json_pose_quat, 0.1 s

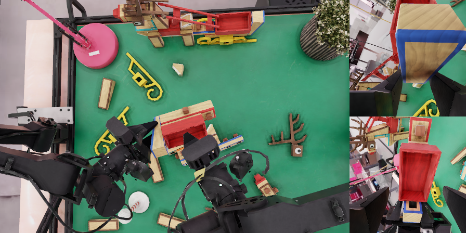R -25 19 259, 62 49 -61, -60 -21 -77, 67. L 12 109 209, 62 -68 -39, -63 -14 -76, 31. Camera 13 -20 822, 5 13 -99, 0 -99 -13
{"right": {"position": [-0.025, 0.019, 0.259], "rotation": [0.413, -0.763, 0.475, -0.150], "gripper": 0.067}, "left": {"position": [0.012, 0.109, 0.209], "rotation": [0.039, -0.516, 0.654, -0.551], "gripper": 0.031}}

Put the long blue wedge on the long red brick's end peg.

{"right": {"position": [-0.018, 0.026, 0.253], "rotation": [0.417, -0.742, 0.509, -0.133], "gripper": 0.068}, "left": {"rotation": [0.040, -0.516, 0.654, -0.552], "gripper": 0.016}}
